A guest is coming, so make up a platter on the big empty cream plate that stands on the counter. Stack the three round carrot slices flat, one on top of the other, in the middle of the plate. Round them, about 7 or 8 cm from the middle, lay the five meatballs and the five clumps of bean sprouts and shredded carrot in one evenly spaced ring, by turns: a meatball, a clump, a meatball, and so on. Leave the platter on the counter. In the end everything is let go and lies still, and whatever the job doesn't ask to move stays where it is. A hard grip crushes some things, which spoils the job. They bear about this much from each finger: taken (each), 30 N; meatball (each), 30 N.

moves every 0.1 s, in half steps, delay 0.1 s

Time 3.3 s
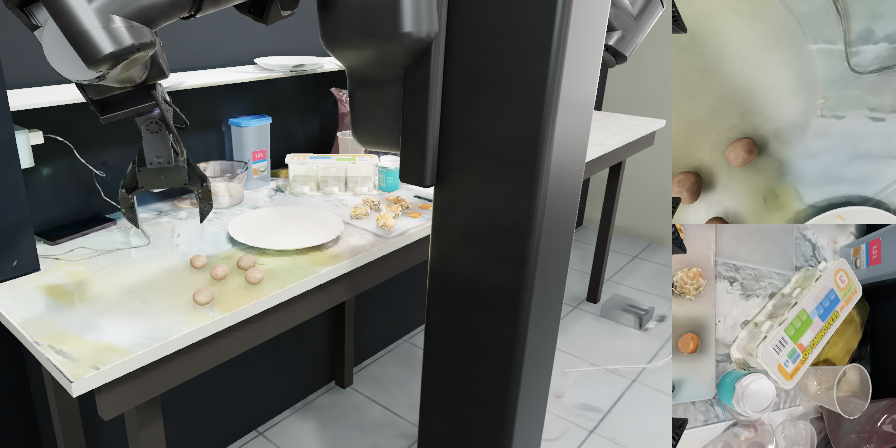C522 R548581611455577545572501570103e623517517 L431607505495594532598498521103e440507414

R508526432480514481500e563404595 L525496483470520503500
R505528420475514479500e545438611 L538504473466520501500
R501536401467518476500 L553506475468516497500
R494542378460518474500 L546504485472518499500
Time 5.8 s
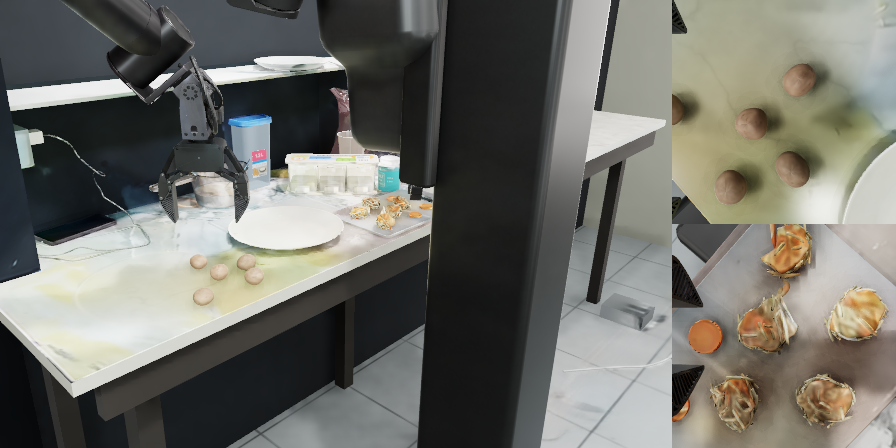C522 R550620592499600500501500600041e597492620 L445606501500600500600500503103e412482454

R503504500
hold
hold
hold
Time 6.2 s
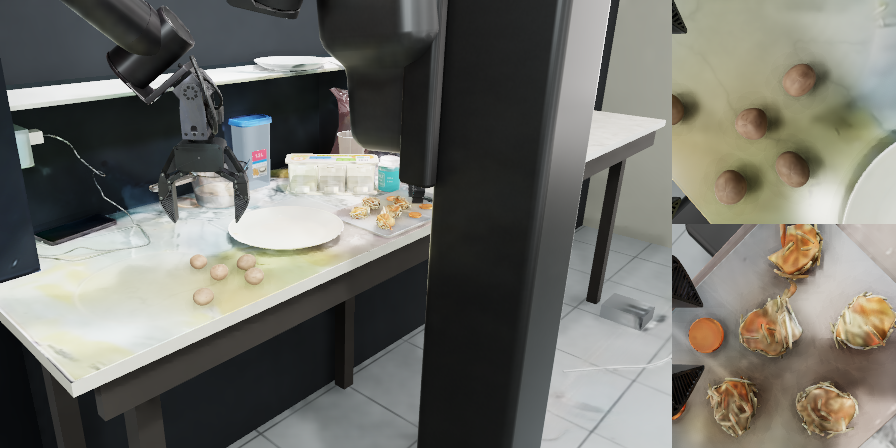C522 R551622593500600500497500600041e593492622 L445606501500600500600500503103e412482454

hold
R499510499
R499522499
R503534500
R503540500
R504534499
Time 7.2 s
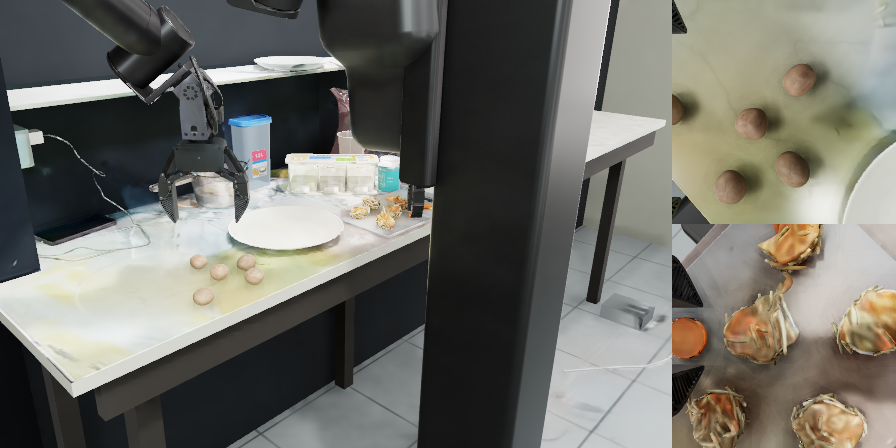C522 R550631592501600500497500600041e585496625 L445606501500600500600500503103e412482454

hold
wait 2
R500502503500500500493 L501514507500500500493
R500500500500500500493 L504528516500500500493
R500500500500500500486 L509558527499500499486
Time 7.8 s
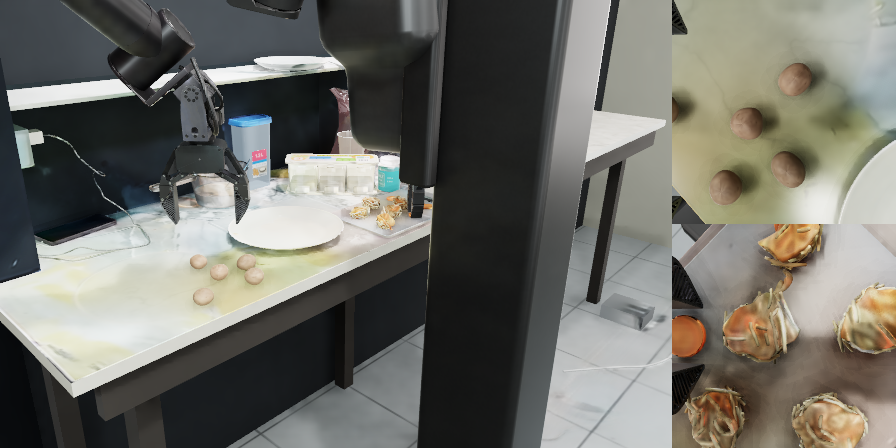C522 R550631592501600500497500600038e585496625 L445608503499600501600500504101e412483457

R500500500500500500486 L513582537499500499486
R500500500500500500486 L515572522496502498486
R500500500500500500486 L514554506496502498486
R500482500500500500493 L507528502499500499486
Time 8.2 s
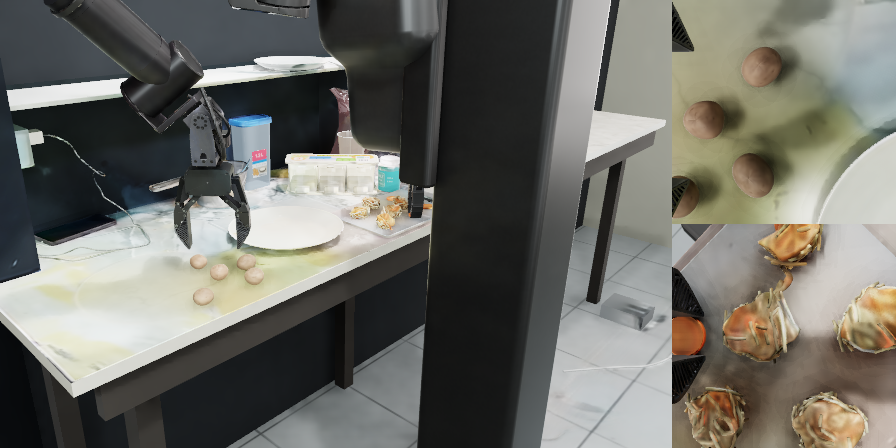C522 R550631592501600500497500600027e585496625 L446620509499600501600501504084e410490469

R500464500500500500493 L504510499499500499486
R462446486499502501493 L501500499499500499486
R426438473 L500500500500500500486
R387460468 L500500500500500500486
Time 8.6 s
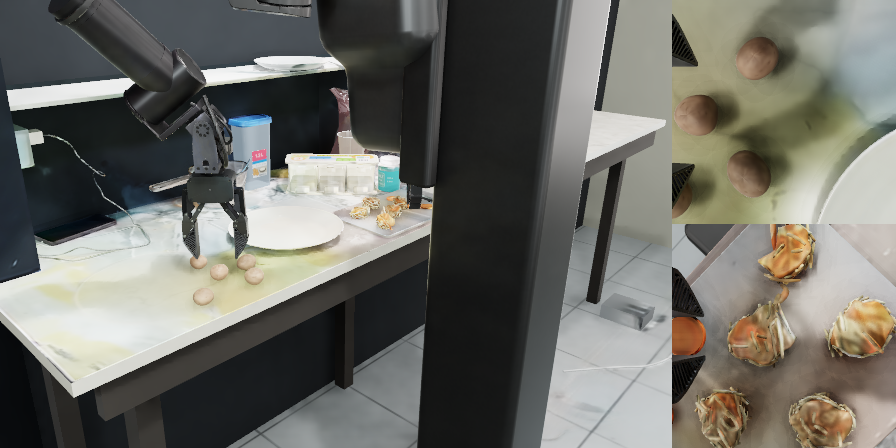C522 R547623590502600499499501600027e584493625 L447623509500600500600500503066e410492472

R371486461 L500500500500500500486
R370500454 L501500499500500500487
R372502449 L501500499500500500491
R370502451
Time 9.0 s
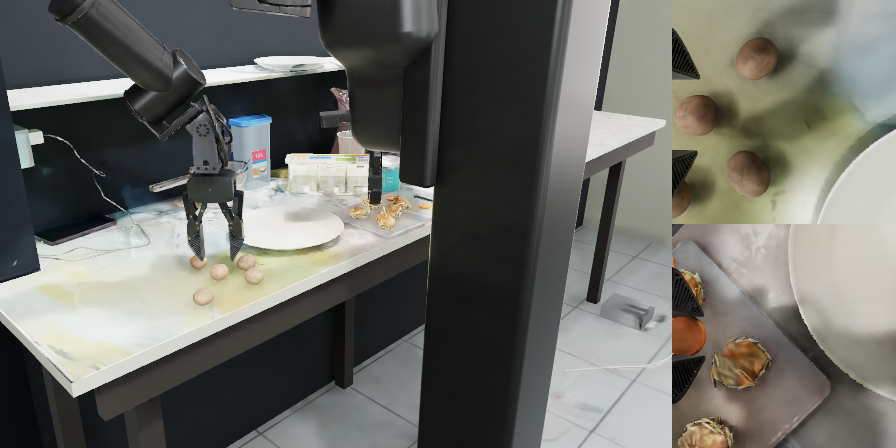C522 R522620582501600499499501600027e559494628 L447623509500600500600500503049e410492472

R367502453
R367502453
R367502453
R374504455
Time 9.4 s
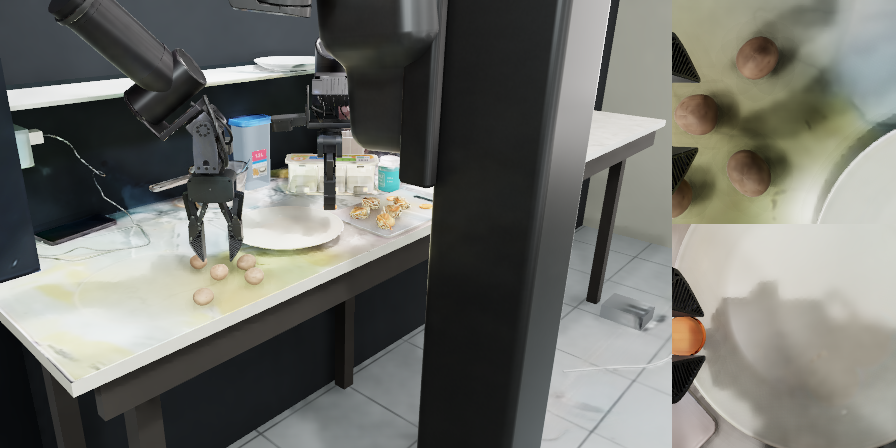C522 R496620573501600499498501600027e534498622 L447623509500600500600500503046e410492471

R379504457
R412508467
R441510478
R478508491
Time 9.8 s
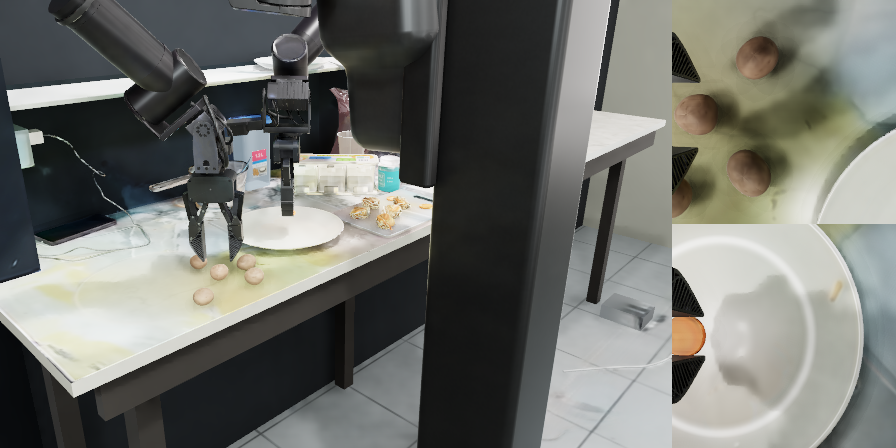C522 R475621566500600500497500600027e518500613 L447623509500600500600500503046e410492471

R493502495
hold
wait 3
R504512502 L499508501
R508522506 L499518501
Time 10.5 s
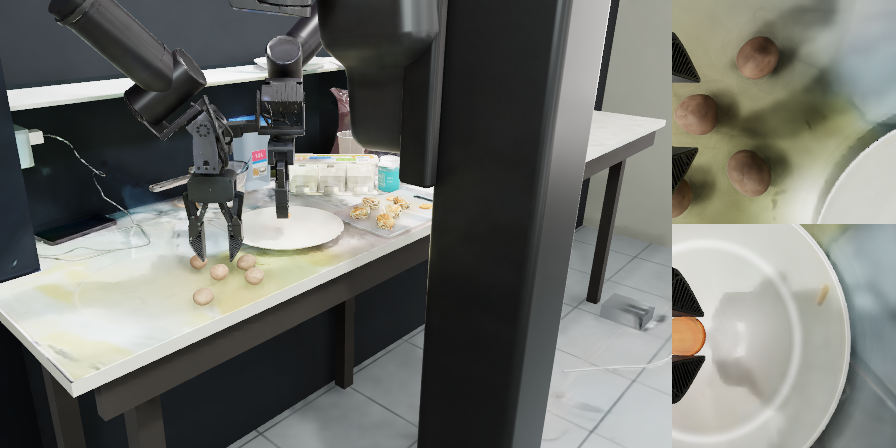C522 R473622565500600499498501600028e516502611 L447623509500600500600500503046e410493472

R508534506 L500526500
R505542506e509542498 L503528500
R504536502e510544496 L503520500
R503526497 L503512503
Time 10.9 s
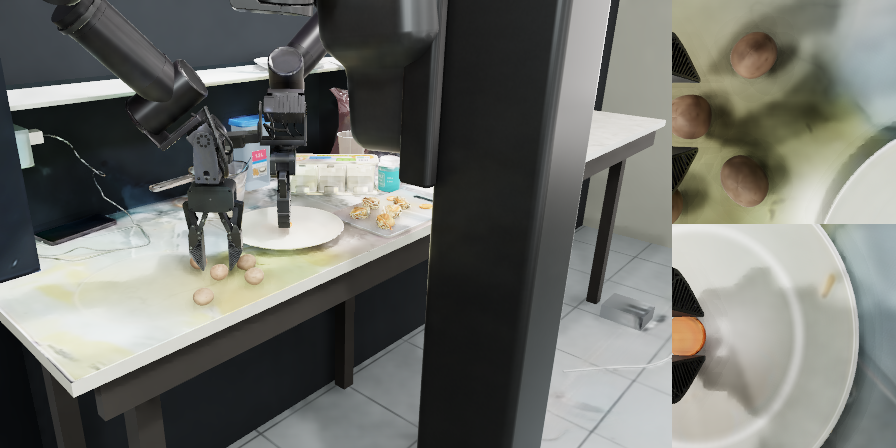C522 R474628565500600500497500600028e517506611 L447628509499600500600501503046e410496473

R500516500 L501506504
R499510501 L501502504
R499504501
Re507512502 L500500503
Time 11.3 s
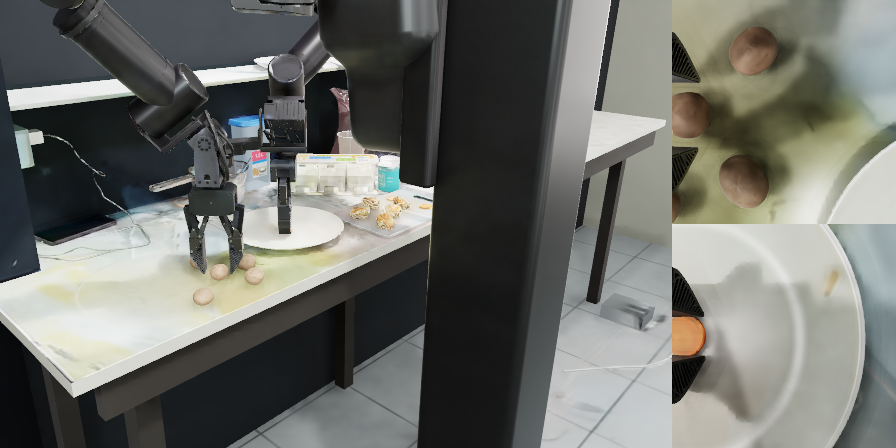C522 R474631565500600499498501600028e517510610 L447629509499600500600501503046e410497474

Re508512503 L498500504
hold
hold
hold
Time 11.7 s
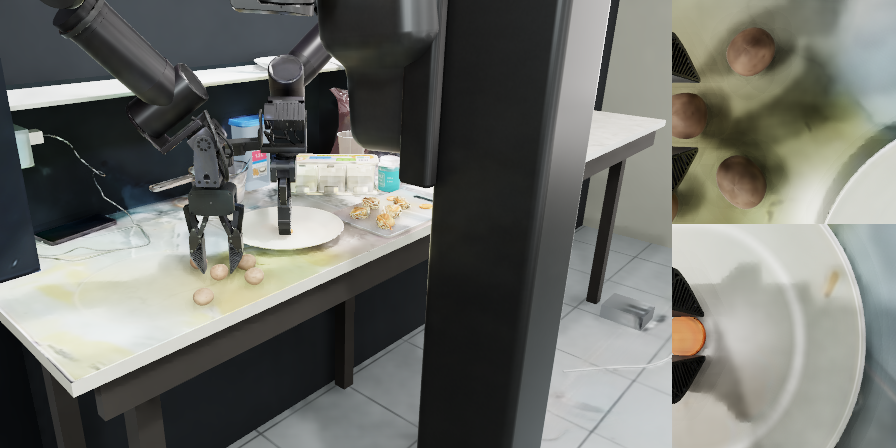C522 R474631565500600499498501600028e518511610 L447629509500600500600500503046e410497474

hold
hold
hold
hold
R500500500500500500514 L500504500500500500493
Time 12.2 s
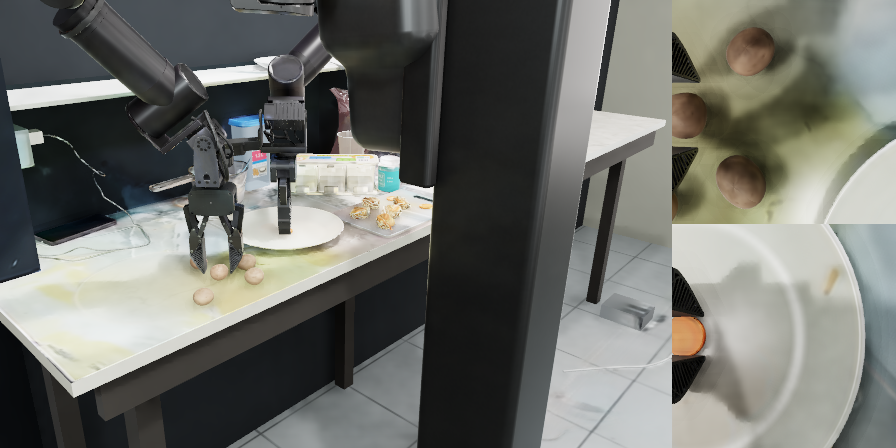C522 R474631565500600499498501600028e518511610 L447629509500600500600500503046e410497474

R500500500500500500513 L500508500500500500493
R501482501500500500511 L501506499500500500486
R501464501 L503504500500500500486
R533448516e545480537 L501502501500500500486
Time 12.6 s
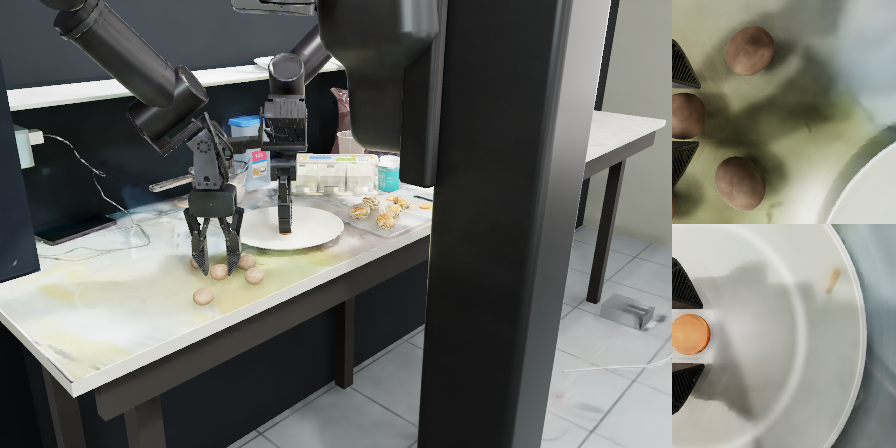C522 R475629566501600500498500600039e520510612 L447630509500600500600500503035e410497474

R567442531e576472556 L500502500500500500488
R600464547 L500486500500500500492
R612486554 L501470499500500500493
R628500559 L505444523500500500493
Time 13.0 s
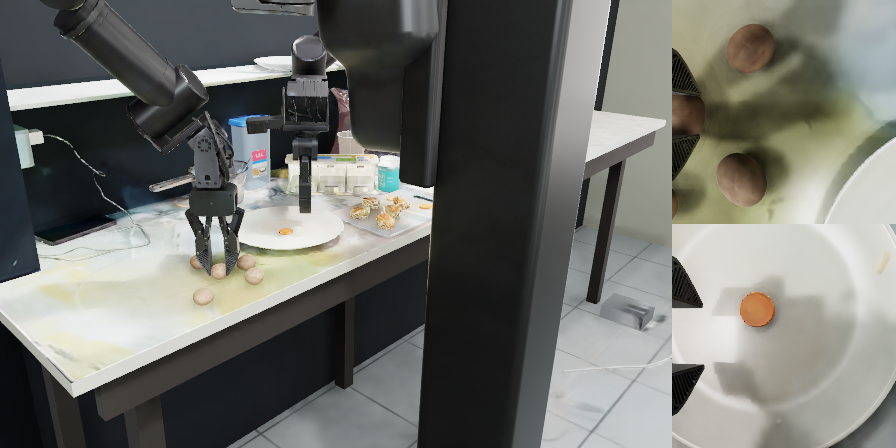C522 R489621573499600500497500600040e535505621 L448628509500600500600500503027e410496475

R627500555 L509428546500500500494
R627498555 L519448591
R627498555 L529476614
R625498553 L537494623
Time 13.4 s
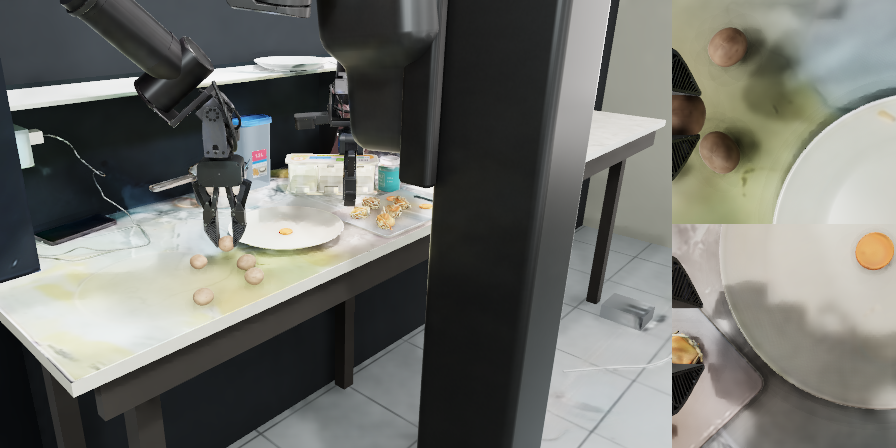C522 R513621586500600500497500600040e560502627 L451618520500600499600500504027e411491481

R625498553 L542500619
R624498555 L538508612
R622498553 L537516605
R617500550 L530520571
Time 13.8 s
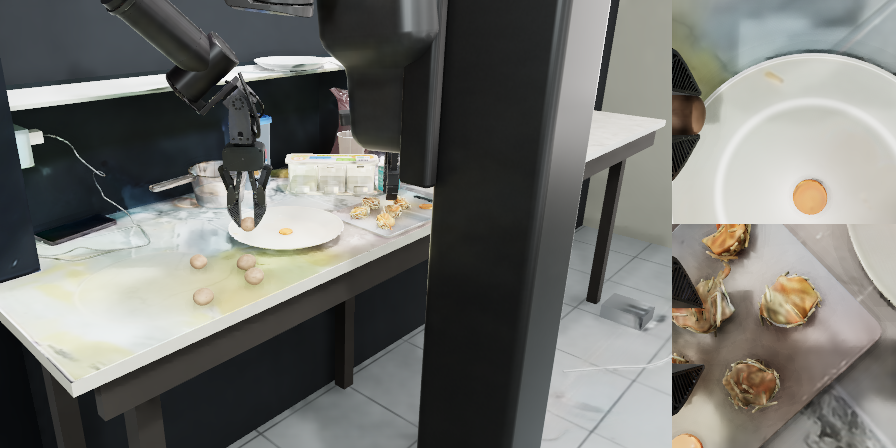C522 R539621598500600500496500600040e589498623 L458618544500600500600500504027e416493502

R610502546 L519520542
R577504530 L509514513
R549506515 L506504503e497518494
R520504504 Le495514488
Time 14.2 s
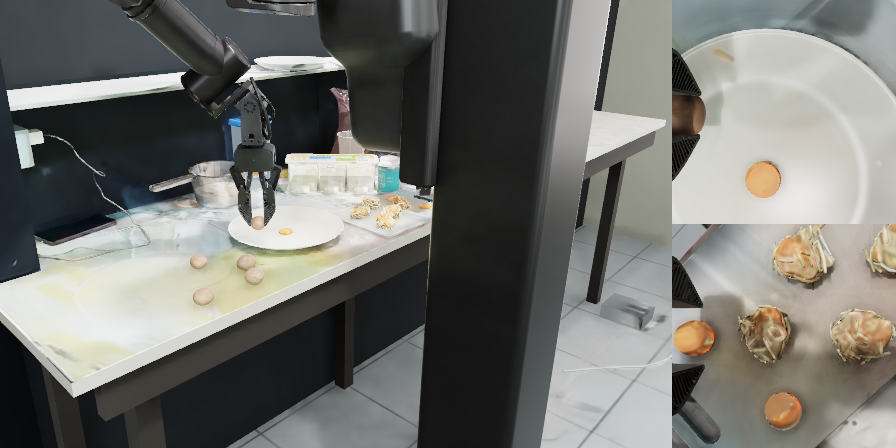C522 R558622608501600500497500600040e612498610 L461621552500600500600500502027e420496510

R507500496
R497498494
R497500494
R499500496
R499500496
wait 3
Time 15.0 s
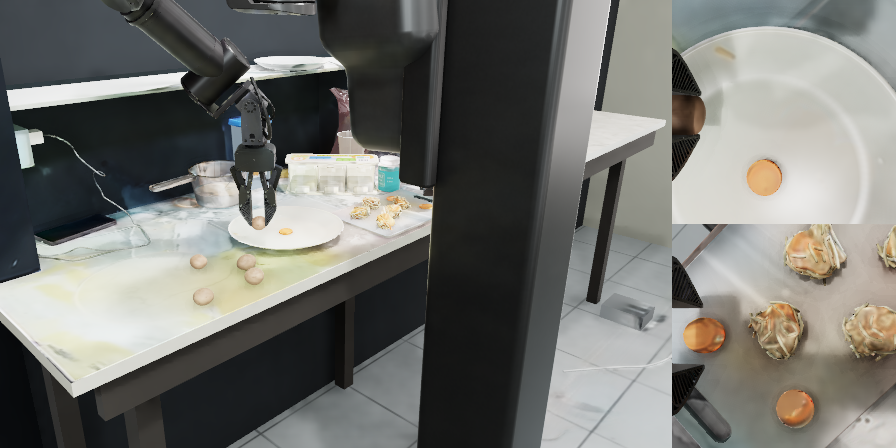C522 R559622608500600500498500600040e614498608 L461621552500600500600500503027e420498509

R500510497 L500512503
R499520496 L500524506
R504530499 L504534502
R506536500 L506538497
R506532500 L504528496e502532493
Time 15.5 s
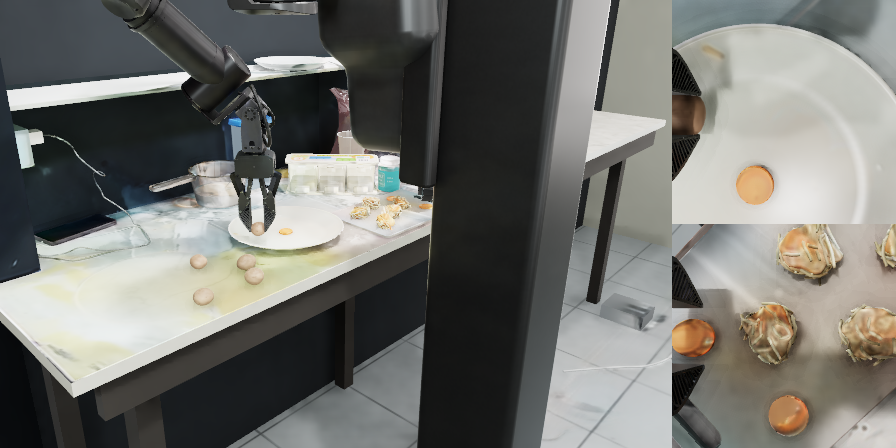C522 R558626607499600500498500600040e611498611 L461626553500600500600500503027e421501510

R507524499 L504518496e499528490
R506514500 L506508500
R506508500 L504502499
R504504502
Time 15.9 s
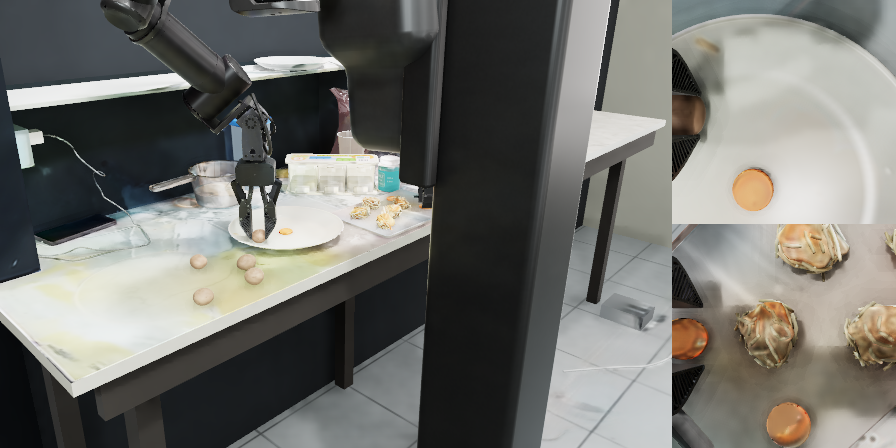C522 R559630607500600499497501600040e607499613 L461629552500600500600500503027e421505509

R503502500
R501502501
hold
hold
hold
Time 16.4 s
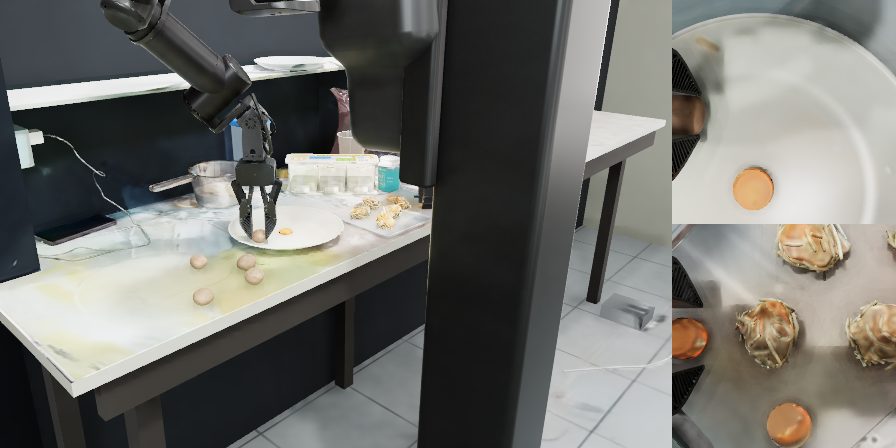C522 R559631607500600499497501600040e607499614 L461629552500600500600500503027e421505509

hold
hold
R500500500500500500493 L500500500500500500521
R500500500500500500493 L500500500500500500521
R500500500500500500486 L501486499500498500517
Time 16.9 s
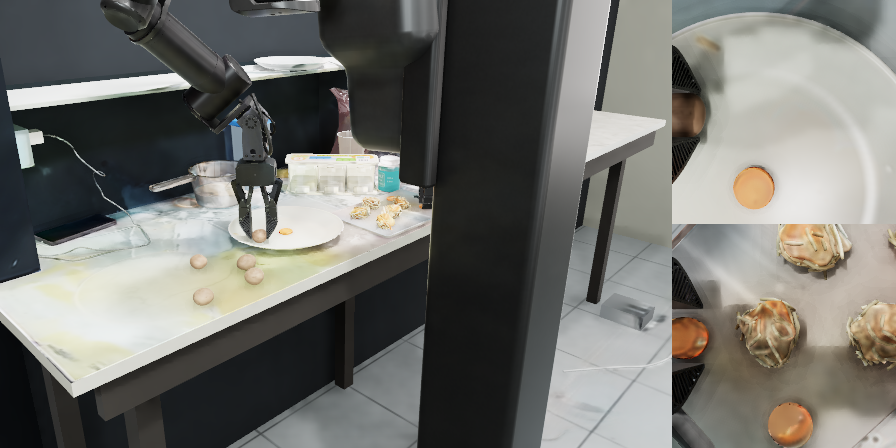C522 R559631607500600499497501600037e607499614 L461629552500600500600500503036e421505509

R500500500500500500486 L500472497500498500506
R500500500500500500486 L499460466
R500500500500500500486 L500454432e463480431
R500482500500500500493 L501472398e461492411
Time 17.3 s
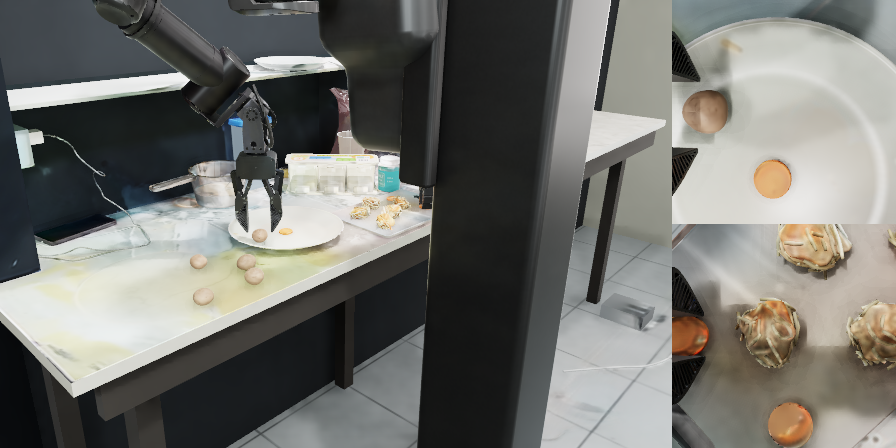C522 R559631607500600499498501600028e607499613 L462623547500600500600500503047e418502504

R500464500500500500493 L505490387
R459444488503500503493 L507498374
R426432476 L508498373
R390454460 L508504381
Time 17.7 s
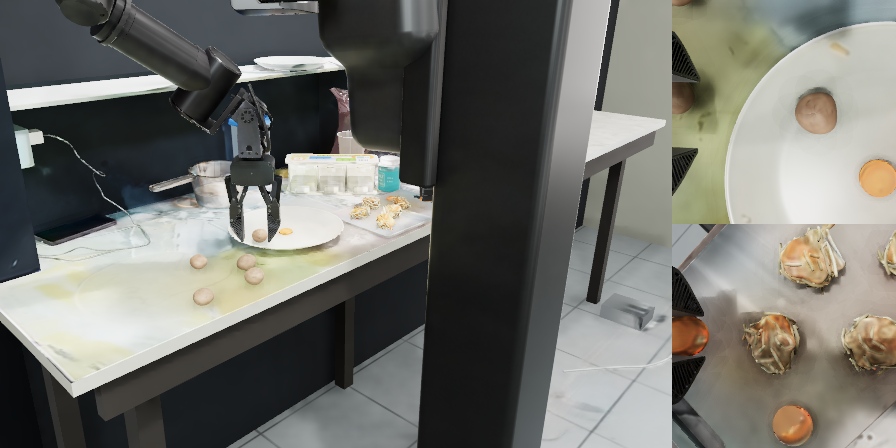C522 R557623604502600499499501600028e607498613 L463621524500600501600500503047e412502486

R373482454 L507510390
R376498448 L506514421
R381502444 L505514446
R378502441 L502508479
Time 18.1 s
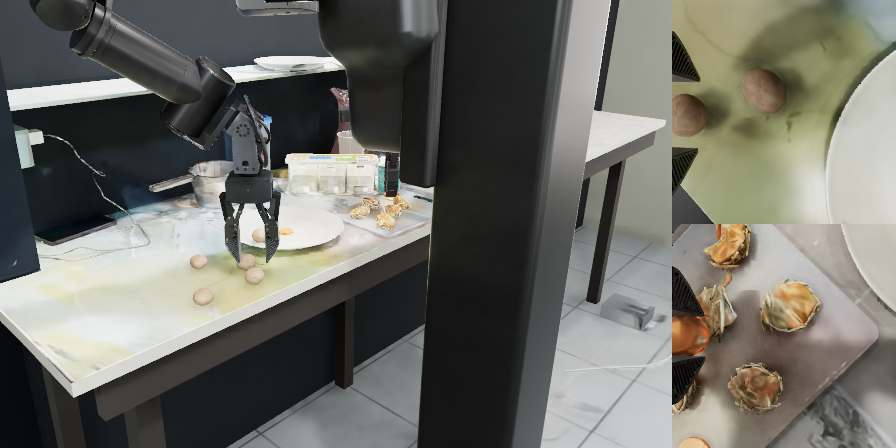C522 R533619594501600500499500600028e582497625 L464623506500600500600500503047e410503470

R375500441 L502504490
R374500440
R372500441
R372500441
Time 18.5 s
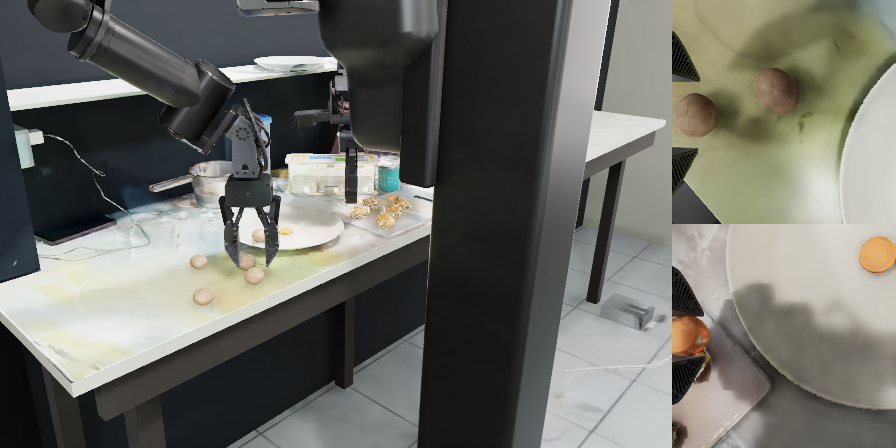C522 R508619582501600500498500600028e553501627 L465623504500600500600500504047e411504468

R371500439
R375500441
R381502444
R414504460
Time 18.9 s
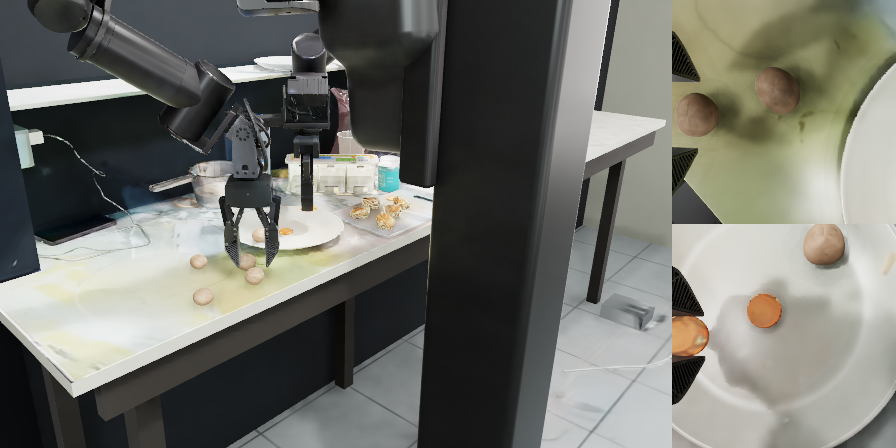C522 R484620570501600500498500600028e529504619 L465623504500600500600500503047e411504468

R445504472
R475502488
R489498494
hold
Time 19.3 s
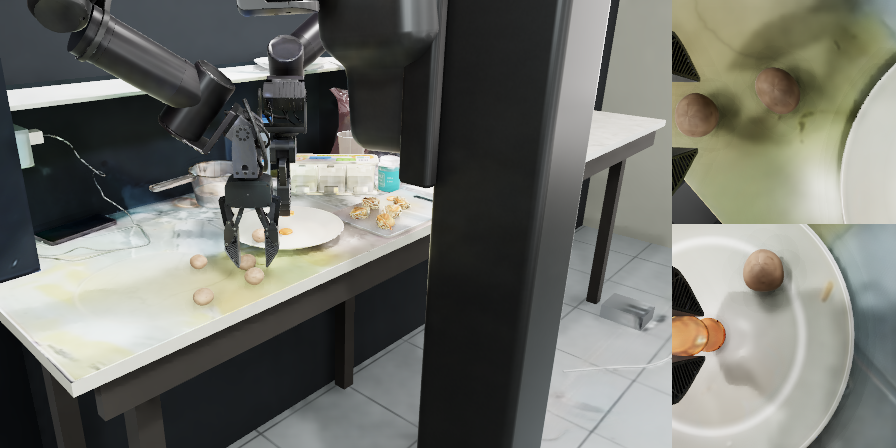C522 R474620566500600501497499600028e520506613 L465623504500600500600500504047e411504468

R497498497
R497498497
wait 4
R500510500 L501508501
R500522500 L501516501
R501534501 L504522499
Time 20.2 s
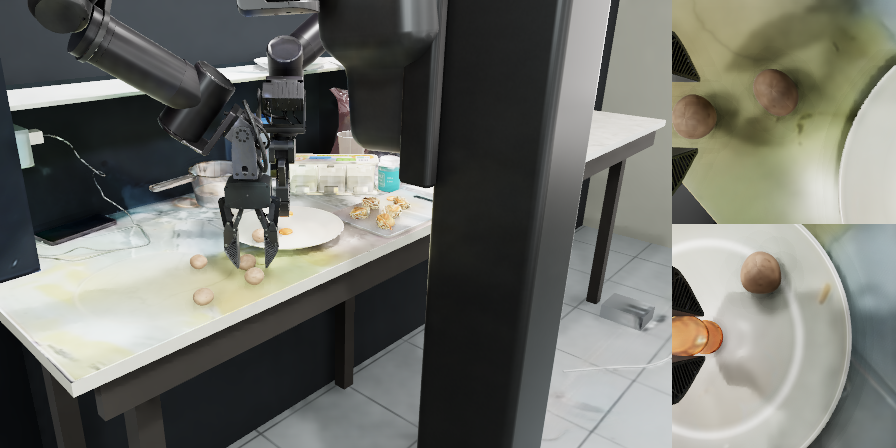C522 R473621565500600500497500600028e520506613 L464624504500600500600500504047e411505469

R504542502 L504526499
R504536502 L503520497
R504528502e507530496 L503512497
R501518501e510528499 L504504499
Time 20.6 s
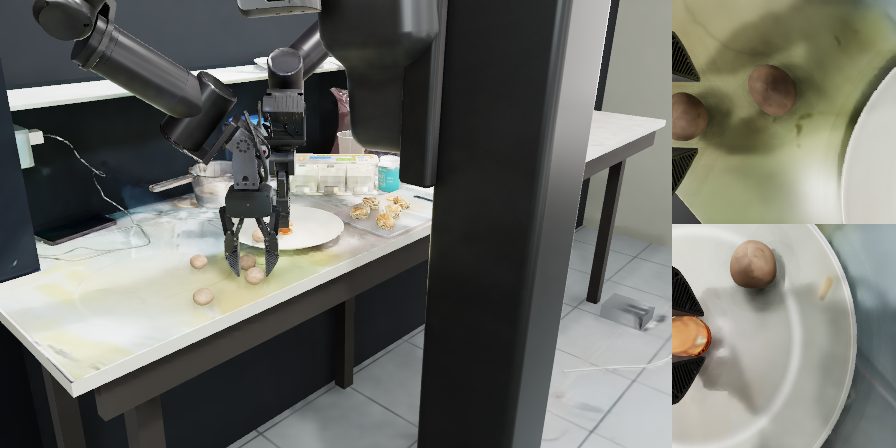C522 R474628565500600500497500600028e519510611 L464628504500600500600500504047e411507470

R503510500 L504502499
R500504503
R500502506
R500502506
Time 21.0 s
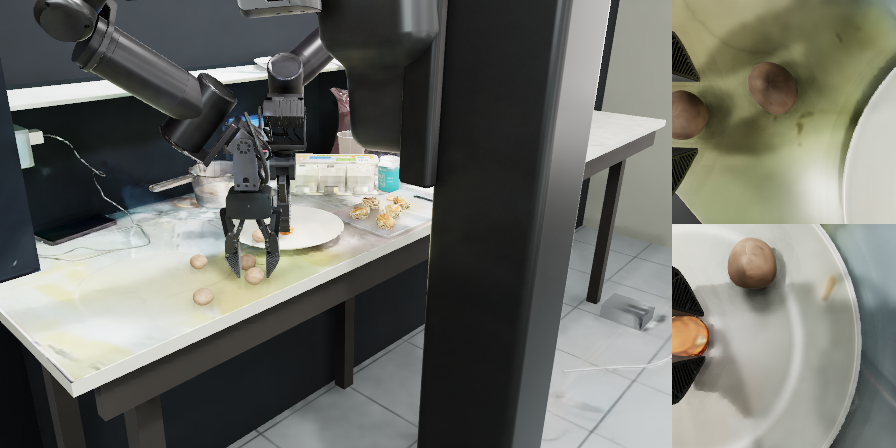C522 R474630565500600500497500600028e520513611 L465629504500600500600500504047e411507470

R500500506
R500500506
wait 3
R500500500500500500514 L500504500500502500493
R500500500500500500512 L500508500500502500493
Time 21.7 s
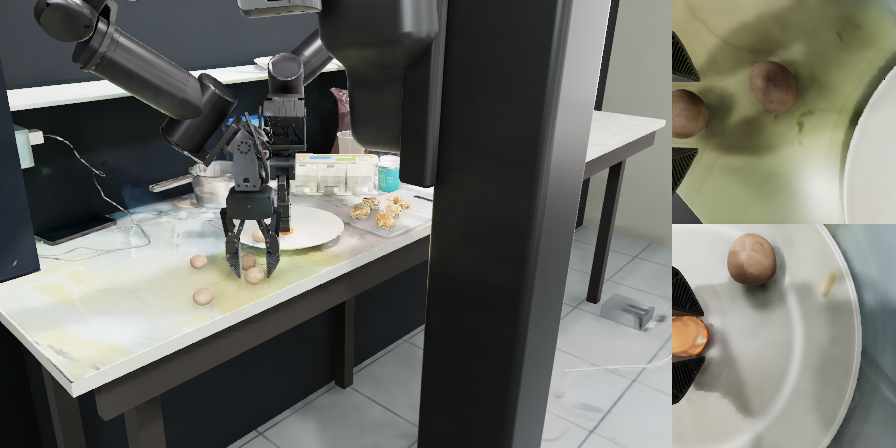C522 R474630565500600500497500600029e520513611 L465629504500600500600500503047e411508471

R501480501500500500509 L500508500500500500486
R503462503 L501504499500500500486
R534452531499502501500 L501502499500500500486
R568452559499506501500e587470559 L501500499500500500489
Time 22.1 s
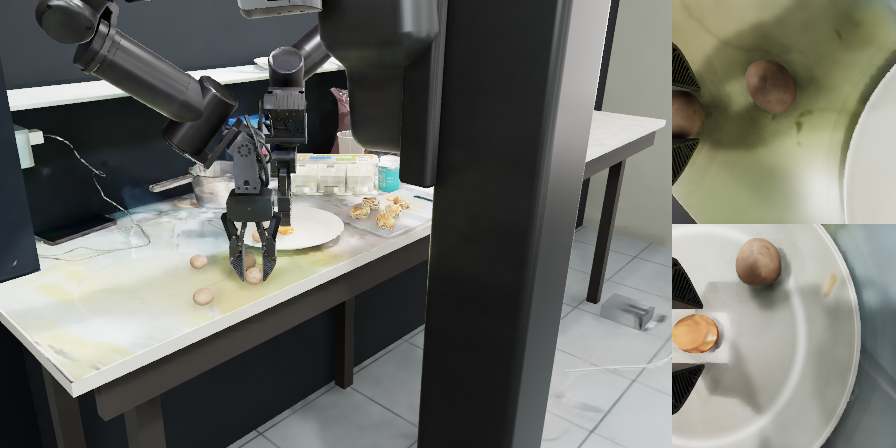C522 R475625566500600500497500600039e523511614 L465630504500600500600500503032e411508471

R594472585500508500500 L501484499500500500492
R601490586500508500500 L501468499500500500494
R609500590500510497500 L507444526500498500494
R612500587499510499500 L518428555500498500494
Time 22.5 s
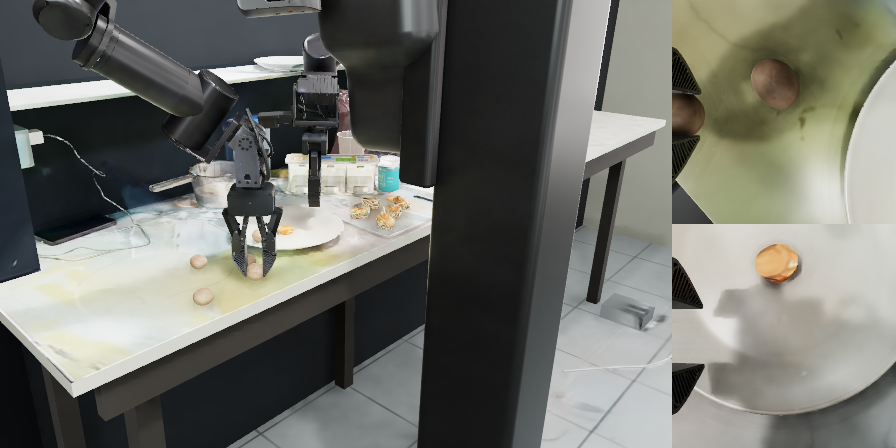C522 R493620583499600500502500600039e544505624 L466626504500600499600500503029e411506472

R611500588499508499500 L531450599503502500504
R611500588499508499500 L542478622
R609500590499510499500 L550494631
R609500590499512499500 L554498627
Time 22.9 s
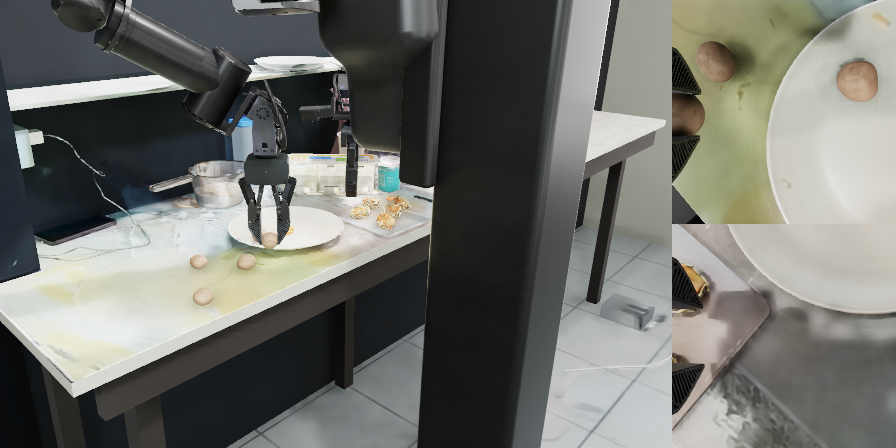C522 R515620602500600500507500600039e569500627 L472618523500600499600500504029e413504487

R605500585500510500500 L552506618
R601502581500510500500 L549512612
R573504555499508499500 L536516578
R548506537499506499500 L526518549
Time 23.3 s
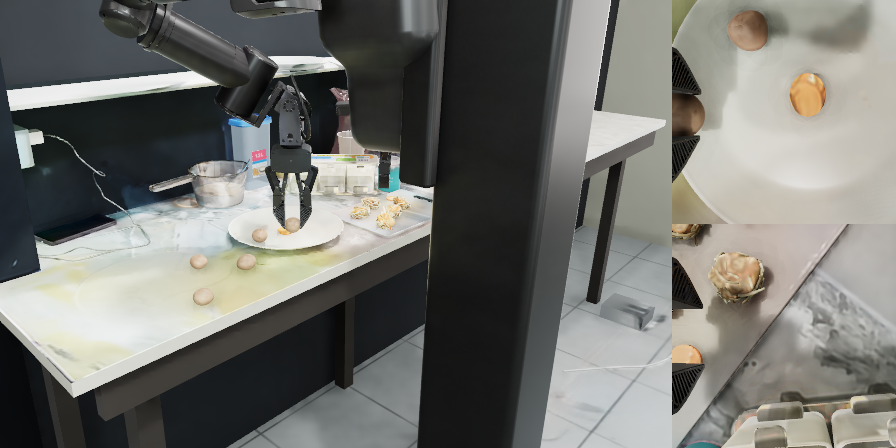C522 R535621619500600500513500599039e590497623 L481619545499600500600501504029e421507508

R521504516 L513512518
R511504503 L507502505e501512499
R502502496 Le498510491
R502502496
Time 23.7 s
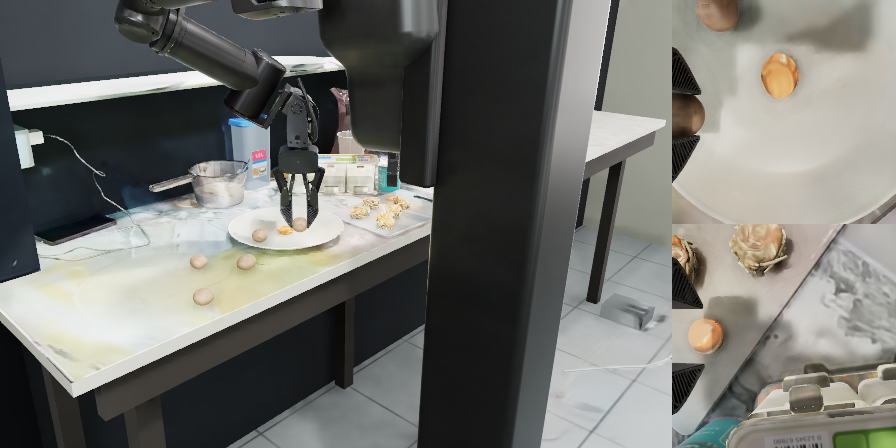C522 R539621623500600500515500599039e594497621 L483621549500600500600500503029e424510512

hold
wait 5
R499510499 L501512501
R499522499 L500522503
R501534499 L504534499
